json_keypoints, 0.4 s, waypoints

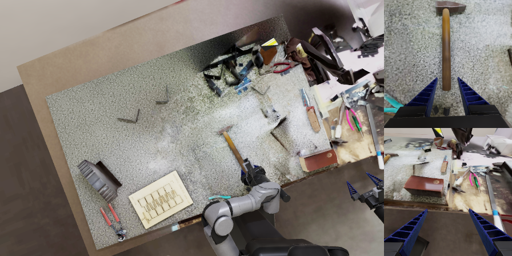R 339 -424 126, 75 29 -59, 38 -92 3, 103. L 405 112 58, 39 20 -90, 47 -88 1, 53. Camera 568 389 1479, 4 0 -100, -4 -100 0
{"right": {"points": [248.6, -459.0, 196.8, 315.3, -367.3, 123.7, 362.1, -481.5, 127.4]}, "left": {"points": [358.2, 87.8, 166.0, 421.8, 79.2, 58.2, 387.4, 143.8, 57.6]}}

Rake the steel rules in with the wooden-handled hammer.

{"left": {"points": [354.2, 90.2, 121.2, 416.3, 84.5, 13.2, 384.9, 144.4, 13.2]}}
